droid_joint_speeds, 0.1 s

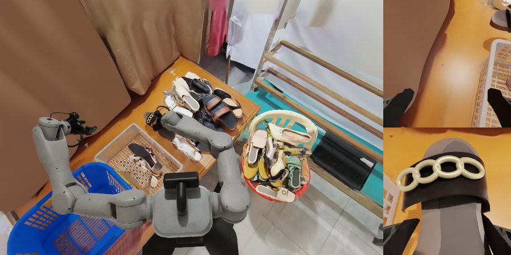R joints -16 -89 -3 -54 82 39 -5, 573 176 108, 40 48 -78, 76 -65 -2, 68. L joints 59 -17 -86 -70 -7 46 -83, 467 511 300, 51 -28 -81, -48 -88 -1, 82. Camera -119 -45 1349, 46 0 -89, -4 -100 -2

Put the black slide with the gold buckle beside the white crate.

[-0.13, -0.22, -0.11, 0.41, -0.15, -0.20, 0.17, 0.66, 0.00, 0.00, 0.00, 0.00, 0.00, 0.00, 0.00, 0.00]
